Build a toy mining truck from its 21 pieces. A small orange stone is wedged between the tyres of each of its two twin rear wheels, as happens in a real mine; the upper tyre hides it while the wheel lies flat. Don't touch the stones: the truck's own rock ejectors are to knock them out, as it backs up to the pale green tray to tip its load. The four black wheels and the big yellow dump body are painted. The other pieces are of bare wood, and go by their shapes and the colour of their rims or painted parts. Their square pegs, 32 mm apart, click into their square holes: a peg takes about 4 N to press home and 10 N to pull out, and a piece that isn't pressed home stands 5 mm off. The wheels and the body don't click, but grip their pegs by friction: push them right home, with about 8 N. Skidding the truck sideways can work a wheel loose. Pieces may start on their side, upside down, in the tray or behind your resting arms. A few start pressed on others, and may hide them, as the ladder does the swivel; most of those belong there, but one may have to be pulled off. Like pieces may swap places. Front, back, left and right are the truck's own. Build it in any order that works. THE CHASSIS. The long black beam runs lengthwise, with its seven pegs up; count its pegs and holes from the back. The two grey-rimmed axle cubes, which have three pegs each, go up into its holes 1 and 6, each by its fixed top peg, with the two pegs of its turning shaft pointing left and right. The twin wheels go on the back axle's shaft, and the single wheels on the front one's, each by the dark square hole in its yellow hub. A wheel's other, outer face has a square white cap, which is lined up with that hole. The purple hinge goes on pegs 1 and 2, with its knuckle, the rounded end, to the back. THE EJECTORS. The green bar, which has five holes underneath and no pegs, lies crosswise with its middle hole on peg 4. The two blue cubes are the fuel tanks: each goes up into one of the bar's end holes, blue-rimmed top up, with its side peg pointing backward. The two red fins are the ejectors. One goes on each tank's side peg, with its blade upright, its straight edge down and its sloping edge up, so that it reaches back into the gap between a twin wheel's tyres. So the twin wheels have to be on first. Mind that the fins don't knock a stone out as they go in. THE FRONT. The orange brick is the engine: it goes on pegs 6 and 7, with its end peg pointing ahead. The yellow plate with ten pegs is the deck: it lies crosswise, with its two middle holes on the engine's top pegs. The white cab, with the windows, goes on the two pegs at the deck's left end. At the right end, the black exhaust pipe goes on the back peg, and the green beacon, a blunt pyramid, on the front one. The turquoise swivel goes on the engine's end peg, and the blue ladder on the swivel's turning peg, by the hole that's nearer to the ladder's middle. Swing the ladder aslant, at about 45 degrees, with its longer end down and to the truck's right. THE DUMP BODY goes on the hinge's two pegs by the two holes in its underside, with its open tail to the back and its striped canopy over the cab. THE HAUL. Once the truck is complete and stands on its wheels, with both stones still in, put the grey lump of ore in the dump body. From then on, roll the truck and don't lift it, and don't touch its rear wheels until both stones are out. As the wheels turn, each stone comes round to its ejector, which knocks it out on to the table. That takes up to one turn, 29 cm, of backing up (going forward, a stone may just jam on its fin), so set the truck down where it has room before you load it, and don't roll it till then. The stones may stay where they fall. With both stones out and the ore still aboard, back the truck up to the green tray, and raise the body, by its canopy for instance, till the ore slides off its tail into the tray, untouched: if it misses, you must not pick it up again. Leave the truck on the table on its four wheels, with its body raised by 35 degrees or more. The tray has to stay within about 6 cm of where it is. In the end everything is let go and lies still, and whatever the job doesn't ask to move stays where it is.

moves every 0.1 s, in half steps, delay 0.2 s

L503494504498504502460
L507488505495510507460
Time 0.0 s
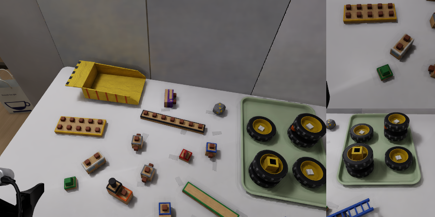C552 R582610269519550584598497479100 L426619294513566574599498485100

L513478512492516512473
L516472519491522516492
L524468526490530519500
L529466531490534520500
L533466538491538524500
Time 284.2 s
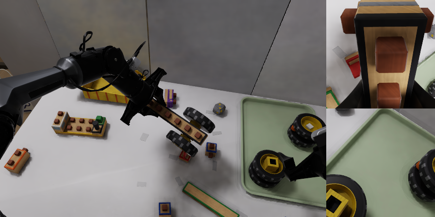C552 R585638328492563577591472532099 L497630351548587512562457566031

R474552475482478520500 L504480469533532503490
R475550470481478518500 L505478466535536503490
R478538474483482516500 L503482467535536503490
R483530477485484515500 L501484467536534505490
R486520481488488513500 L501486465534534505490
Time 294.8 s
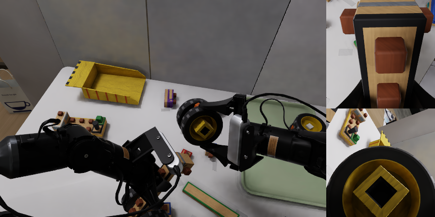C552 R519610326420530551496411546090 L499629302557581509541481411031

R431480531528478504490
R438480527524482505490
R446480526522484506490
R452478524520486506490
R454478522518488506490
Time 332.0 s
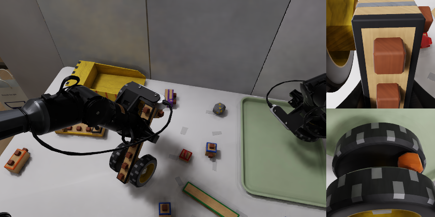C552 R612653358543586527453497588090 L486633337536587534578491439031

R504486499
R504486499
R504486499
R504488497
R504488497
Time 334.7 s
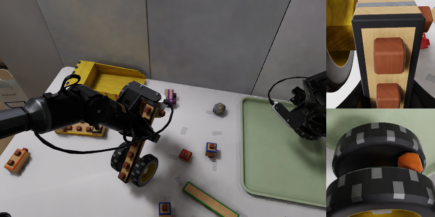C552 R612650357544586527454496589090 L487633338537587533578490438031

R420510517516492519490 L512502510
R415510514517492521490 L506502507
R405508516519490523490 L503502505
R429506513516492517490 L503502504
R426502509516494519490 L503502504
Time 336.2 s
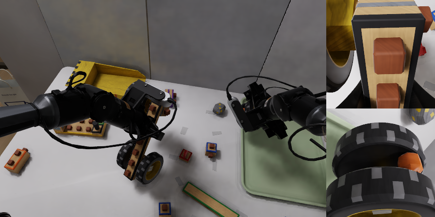C552 R568646361505582557453451574090 L490634340541585533576488436031

R403482486522498534490
R405476483522500536490
R413476484520500535490
R416472479520502535490
R417470473522504536490
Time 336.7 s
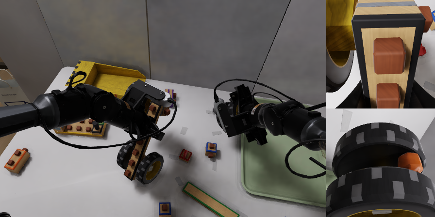C552 R552643358490574566462436567090 L490634340541585533576488436031

R427472474519504533490
R430468470520506537490
R431462465520506539490
R443466471518506535490
R447462464518508537490
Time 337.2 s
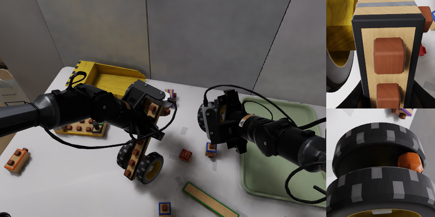C552 R537637351477563574477422559090 L490634340541585533576488436031

R450458455521512541490
R462466467517510533490
R472466465517510533490
R478464464517510533490
R483470469514510528490
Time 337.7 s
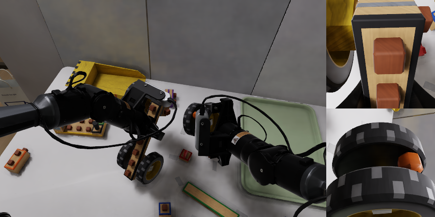C552 R527631344469550580497415552090 L490634340541585533576488436031

R486470472514510528490
R493474475514510526490
R495476477511510524490
R489480486510508518490
R485484495509508514490
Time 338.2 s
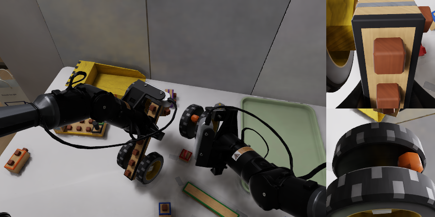C552 R525626337466539585512412545090 L490634340541585533576488436031

R484486499509506512490
R486492501508506509490
R487498505506504507490
R485504507503504504490
R486504509
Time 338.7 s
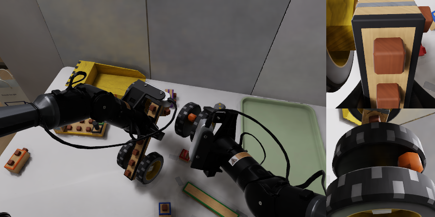C552 R522622335465532588522411541090 L490634340541585533576488436031

R490498510505504503490
R496496509505504503490
R498496509505502503490
R497496507505502503490
R497496507505502503490
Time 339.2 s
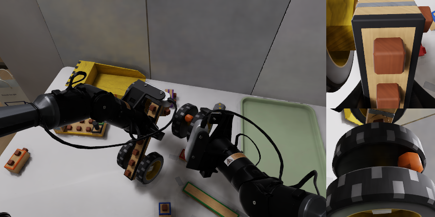C552 R520624335466533588523412542090 L490634340541585533576488436031

R497496507505502503490
R497496507505502503490
R497496507505502503490
R497496507505502503490
R497496507505502503490
R497496507
R497496505
R496496503
hold
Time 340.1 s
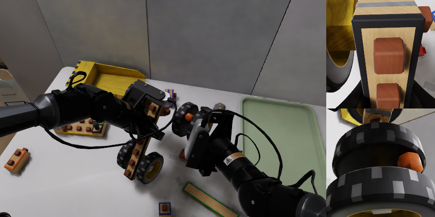C552 R520623336467531589524412540090 L490634340541585533576488436031

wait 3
R494500501504500497490
R490500502505500495490
R486502503507500494490
R488502502507502494490
R489502506505502497490
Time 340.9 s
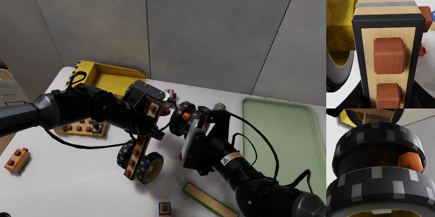C552 R518623336466530589522410538090 L490634340541585533576488436031

R489502508
R495500507
R495500507
R495502507
R497502507
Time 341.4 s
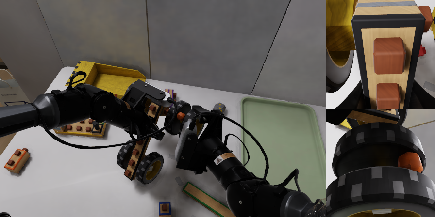C552 R515623337466528590520409536090 L490634340541585533576488436031

R501502504
hold
R504502501
R504502501
hold
hold
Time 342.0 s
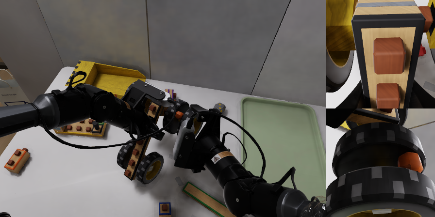C552 R514624338467528590520409535090 L490634340541585533576488436031

hold
hold
hold
hold
hold
hold
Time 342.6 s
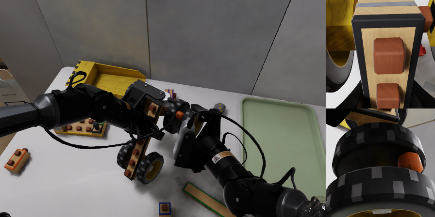C552 R515624338467528590521409535090 L490634340541585533576488436031

hold
R500500498
R497500496
R496500499
R494500501
R493502504
R491500504
R491498506
R491498506
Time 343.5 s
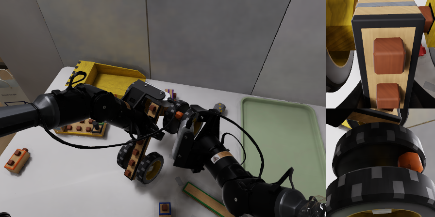C552 R514624338468528590520409536090 L490634340541585533576488436031

R493498504
R494498501
R494498501
R496498501
R496498501
R496498501
R496498501
R496498501
R496498501
R496498501
R496498501
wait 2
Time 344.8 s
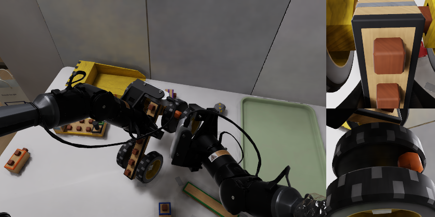C552 R513624339468528590521409535090 L490634340540585533577488437031

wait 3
R498500498 L500500498
R496500499500498498490 L502500498
R492500502 L505498495
R490500502 L507498492498502500490
R488500502 L509498492
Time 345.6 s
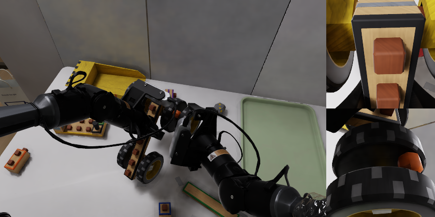C552 R513624339467528590521409535090 L490634340541585533576488436031

R486500501500496500490 L510498490500506500490
R484502501 L512500487500506500490
R482500502 L515500485500508500490
R480500502 L517500482500508500490
R478500501502494500490 L520498479500510500490
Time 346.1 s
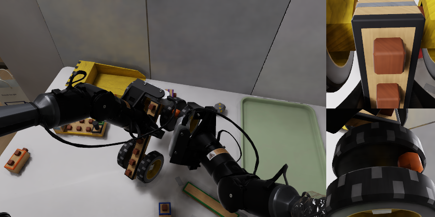C552 R513624340468527591521409535090 L490634341540585533577488438031

R480498500502494500490 L520498479500510500490
R482498500 L520498479502512500490
R483498497 L517498482502510500490
R483498497 L517498482502510500490
R483496497 L517498482502510500490
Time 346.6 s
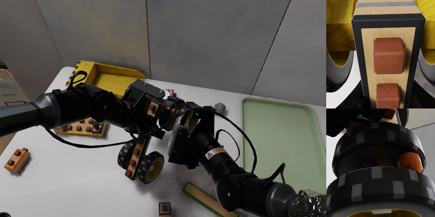C552 R512624340467527591521409535090 L490634340540585533577487438031

R483498497 L517498482502510500490
R487498499 L512498487502508500490
R493498497500498500490 L508500490502506500490
R495500497 L507500492502506500490
R499500496 L503502495
R503500495500500500490 L500502498502504502490
R503502495
R503502495
R503500495
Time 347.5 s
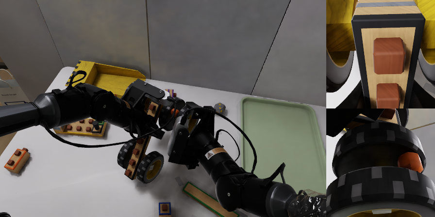C552 R512624340467527590521409535090 L490634340541585533577488437031

R503502495
R503502495
R503502495
R503500495
R503500495
hold
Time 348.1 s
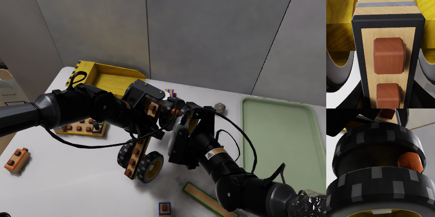C552 R512624340467527591521409535090 L490634340541585533576488436031

hold
hold
hold
hold
hold
hold
